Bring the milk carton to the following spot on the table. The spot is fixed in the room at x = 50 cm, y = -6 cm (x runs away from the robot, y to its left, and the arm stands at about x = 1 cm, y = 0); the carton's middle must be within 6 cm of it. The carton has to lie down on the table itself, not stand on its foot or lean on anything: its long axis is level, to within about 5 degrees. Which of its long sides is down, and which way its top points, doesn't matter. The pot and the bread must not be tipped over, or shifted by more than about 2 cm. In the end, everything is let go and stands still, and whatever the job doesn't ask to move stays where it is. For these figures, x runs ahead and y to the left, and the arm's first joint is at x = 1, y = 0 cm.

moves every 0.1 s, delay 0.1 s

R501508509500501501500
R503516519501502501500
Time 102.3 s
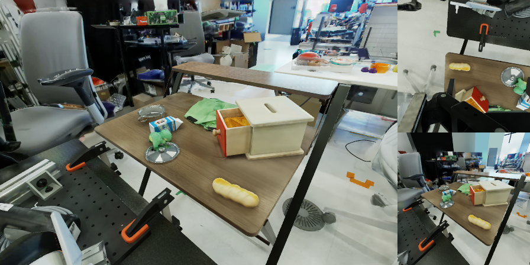C532 R462481308523597492419524554088e362421230

R504525530501504502500
R505531538502505503500
R505531538501505503500
R506531539501505503500
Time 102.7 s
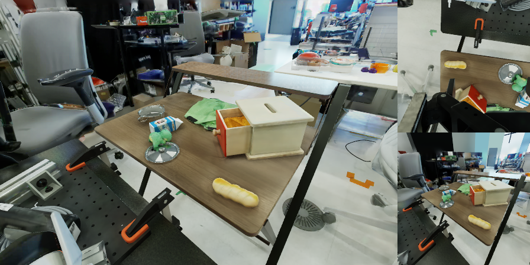C532 R463487316522597492420522556088e366416234

R506531539501505503500
R506531541502505503500
R505523534502504502500
R506523535502504502500
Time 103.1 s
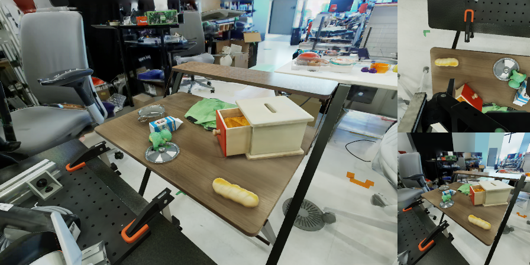C532 R464497326519598492422520560088e373409242

R507523537502504503500
R507525541502505503500
R506521535501504503500
R506523536501504503500
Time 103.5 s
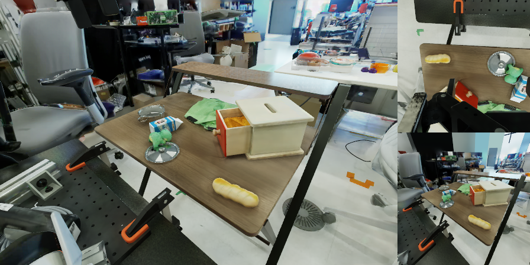C532 R466504334517598493424518562088e381404250

R507525538501505503500
R507527542502505503500
R506522536502504502500
R507524537502504502500
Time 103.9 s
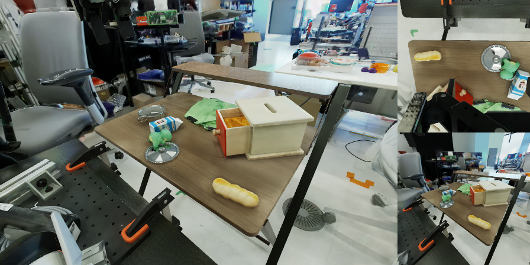C532 R467512344515599494425515565088e389401260

R507525539502505503500
R507528542502505503500
R506523536501504503500
R506525537501504503500
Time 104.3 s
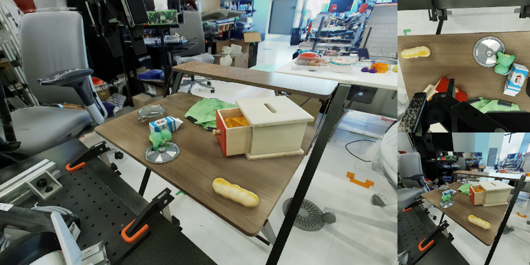C532 R468519353513599494427513567088e398400270

R507526539502505503500
R508529542502505502500
R507524536502504502500
R507526536501504502500
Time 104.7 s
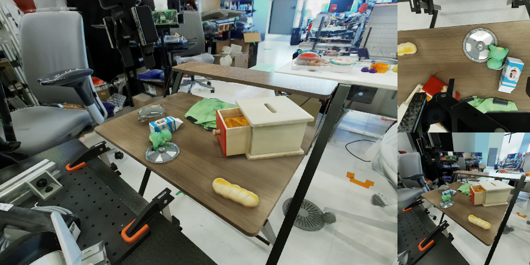C532 R469527362510599495430511570088e406401280

R508528537501504502500
R509530540502505502500
R508525534501504501500
R509528534501504501500
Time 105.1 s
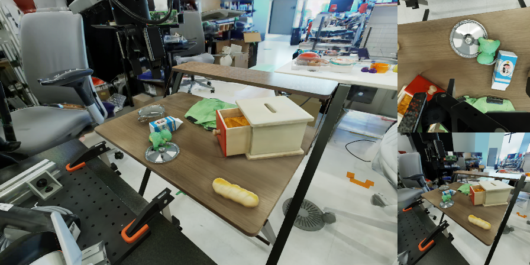C532 R470535371507600496432508573088e414404289

R509530535501503501500
R510533538502504501500
R509528532501503501500
R509530530501504501500
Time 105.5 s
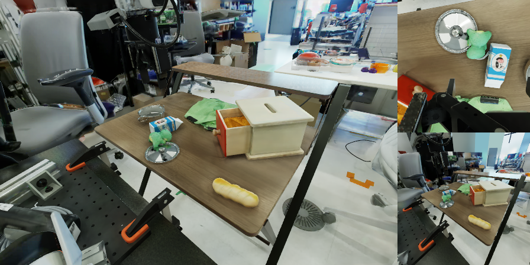C532 R471544380505600497434506575088e422408298

R508530528501504501500
R508529526502504501500
R507521520501503500500
R507519516501503500500
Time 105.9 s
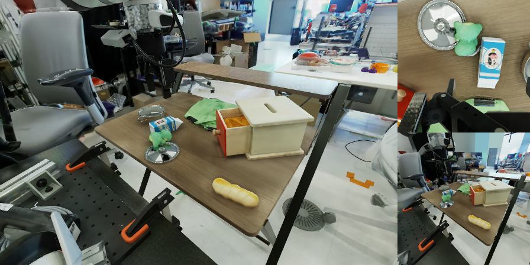C532 R472553386503600498437503577088e427414305

R507516513501504500500
R507514511502504500500
R506513510502503500500
R506510508
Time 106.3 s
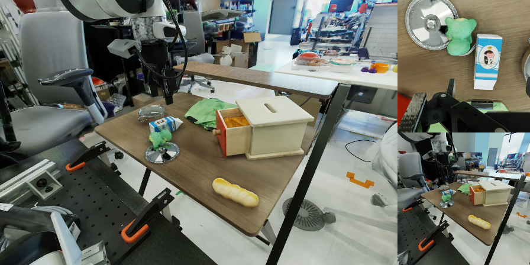C532 R472558389501600499439502579088e431417309

R506508506501503500500
R506507504501503500500
R506508504501504500500
R505506503501503500500
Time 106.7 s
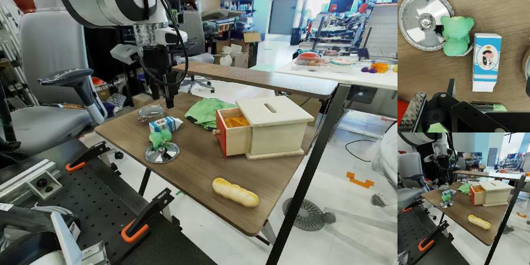C532 R472561390501600499440501580088e432419311

R505505503
R505504503
R505502503
R505501503
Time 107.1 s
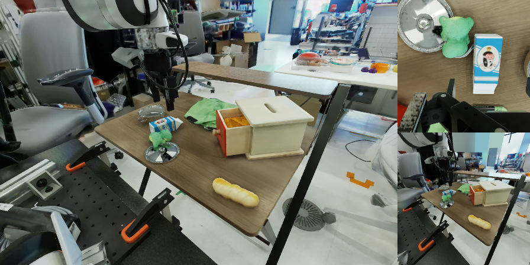C532 R472563390500600499441501581088e433420312

R505500503
R505499503
R504499502
R502499502
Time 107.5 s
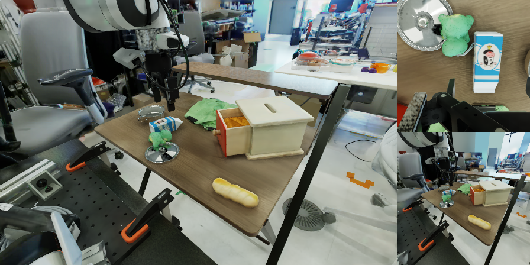C532 R473564390501600500442501581088e433420312

hold
hold
hold
hold
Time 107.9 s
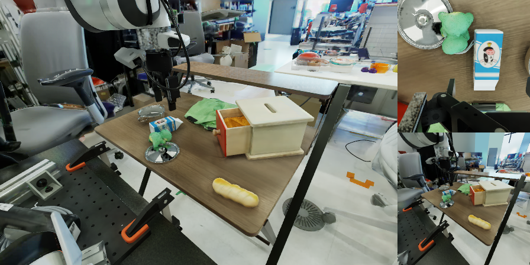C532 R474563391501600500442500581088e433421312

hold
hold
hold
R500508501500501500480
R499516503500501500480
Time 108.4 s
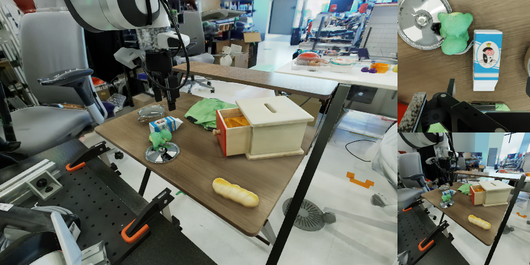C532 R473564391501600500442500582087e433421313

R499527504500501500483
R499536505500501500493
R500537504
R502535504500501500500
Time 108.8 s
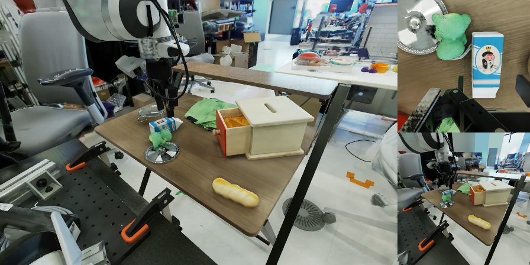C532 R473570391500600500443500582068e435424316

R503528503
R503522503
R503514502
R503509502
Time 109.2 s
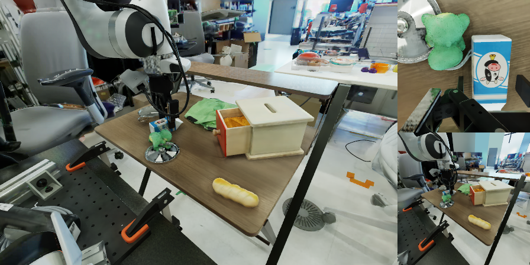C532 R472579392499600500445499583068e437429320

R502505501500499499460
R502503501500499499460
R502501500500499499460
R502500500499499499460
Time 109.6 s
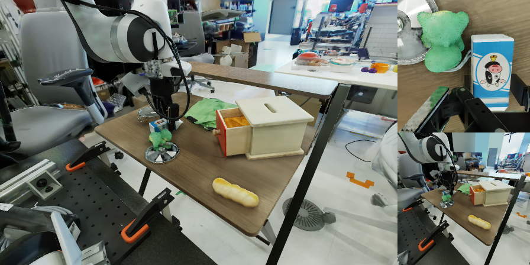C532 R473581392499600501445499583050e438431321

R502500500499499499460
R501500499499499499462
R501501498499500499462
R500500498499500499462
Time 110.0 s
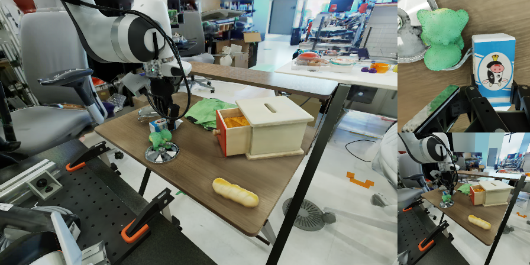C532 R473581393500600501444499583038e438431321

hold
hold
R501497499
R502493500
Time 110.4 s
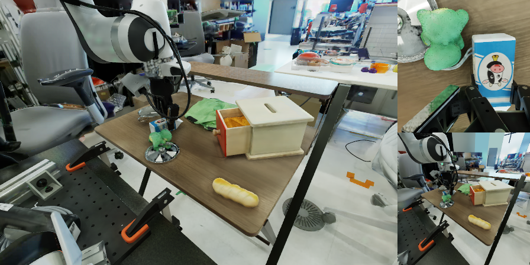C532 R473581393501600500444500583038e438431321

R502484500
R501476500
R500466499
R499459498
R497460497
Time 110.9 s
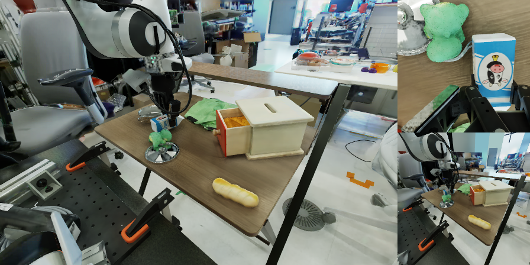C532 R475577394502600500445501583038e437429320

R494464496
R491473495
R490481494
R489487494501500503490
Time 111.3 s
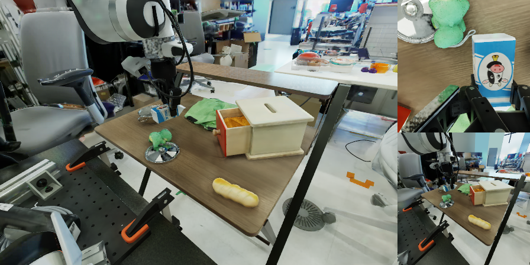C532 R476569394503600500444502583038e435425317

R490490494501500503490
R490492494501500503490
R490492495501500503490
R491492495501500503490
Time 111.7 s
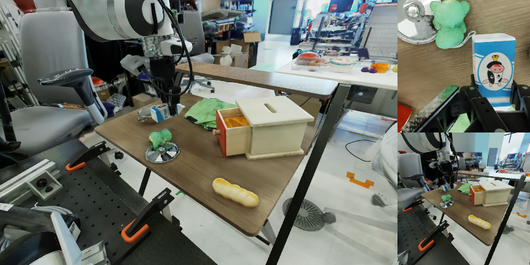C532 R476568394503600500444502583038e434424316

R491491496501500503490
R493492496
R495493496
R498496497
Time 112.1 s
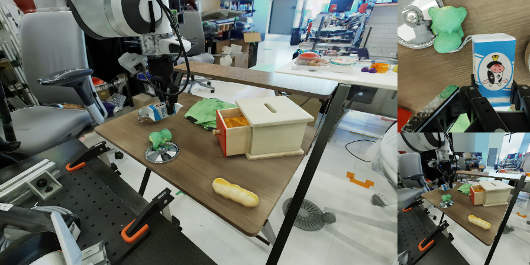C532 R474567393501600501445500584038e434423315

R499499498
hold
R500502501
R501502502
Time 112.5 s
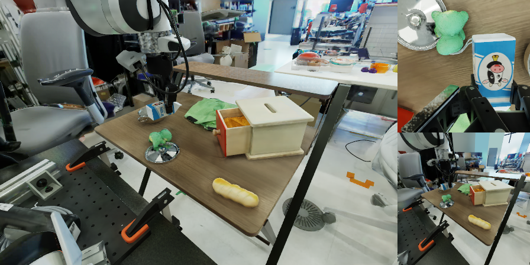C532 R473566392500600500444500583038e434422314

R501502502
R501502502
R501502502
R501502502
R501502502
R501502502
R501502502
R501502502
R501501502
R501501502
R501500502
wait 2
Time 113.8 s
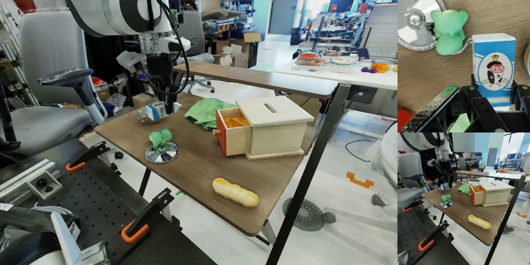C532 R474566393500600500444500583038e434423314

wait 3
R504499490
R509498481
R516497467
R521496456
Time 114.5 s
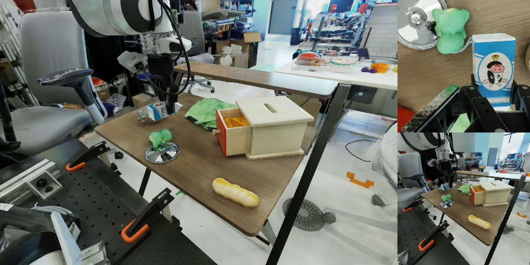C532 R475566392500600500444500583038e435422314

R518494458
R517490456
R516489456
R516488454
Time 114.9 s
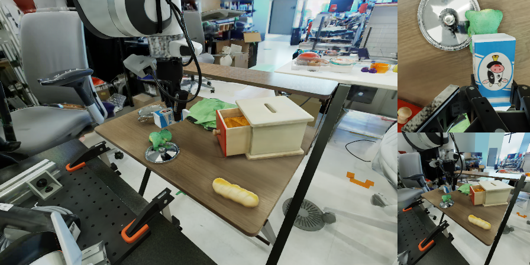C532 R481567381499600499445501583038e437421310

R518489451
R518489450
R518490451502501498490
R518493451
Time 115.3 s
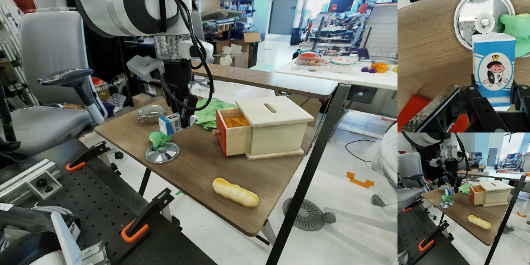C532 R488566368499600499445500583038e438418304

R518496451
R514497458
R513505461
R511511465
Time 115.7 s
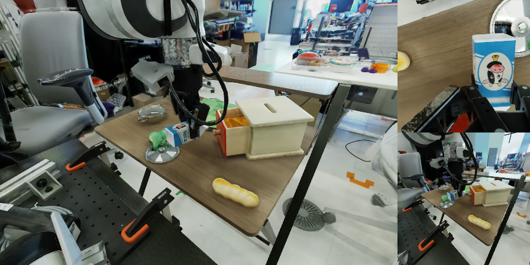C532 R494566356499600499446501584038e439416300

R507510475
R504517484
R501521492
R500520496
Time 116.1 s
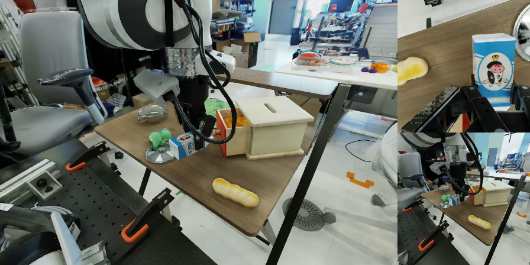C532 R496570349499600499446500584038e441417298

R501521497
R502518497
R504516498
R504513499
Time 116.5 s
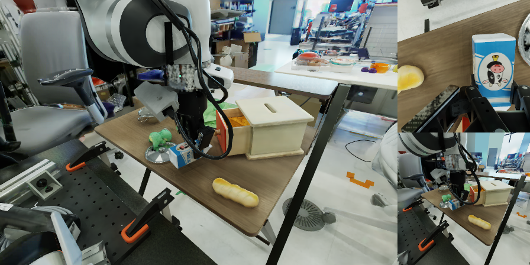C532 R495576348498600500446500584038e444420300

R505512499
R505511500
R505510500
R505509500
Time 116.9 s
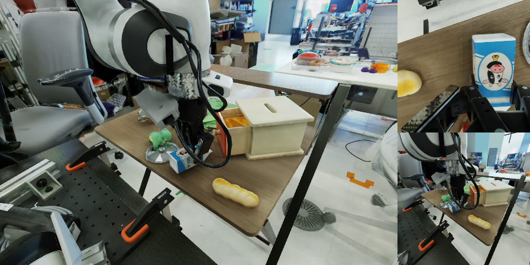C532 R495579348498600500446499584038e446422302

R505507500
R505505499
R505503499
R505502499
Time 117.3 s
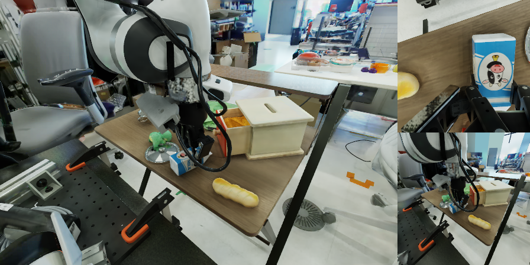C532 R495581348498600500446499584038e447423302

R505502499
R505502499
R503502499
R502502498
R500502498
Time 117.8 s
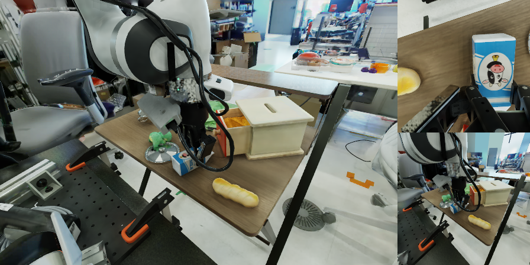C532 R497581348500600500445500584038e447424303

R499502498
R498502498
R498502498
R498502498500501501534
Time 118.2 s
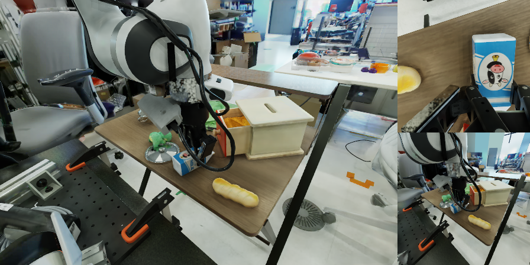C532 R497581348501600501445500583038e447424303

R498502498500502501534
R498501498500502501534
R499499499500501500527
R500492501500501500517
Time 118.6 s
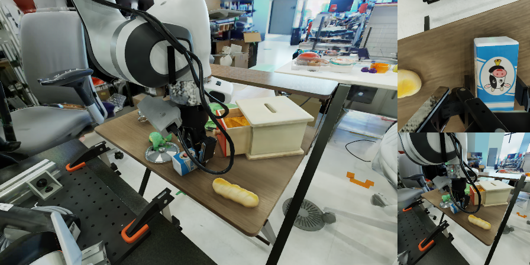C532 R496582347500600500445500584059e447424303

R500486502500501500508
R500475502
R500464502
R499450501
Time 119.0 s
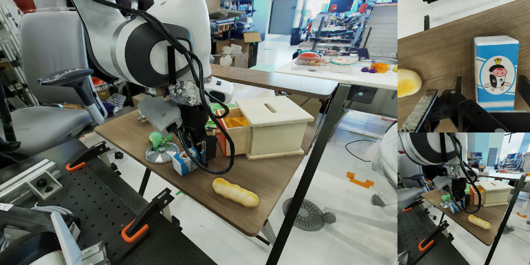C532 R497581348501600500445500584072e447423303

R496441499
R493442498500501501516
R490447497500501502516
R488459495500501502514
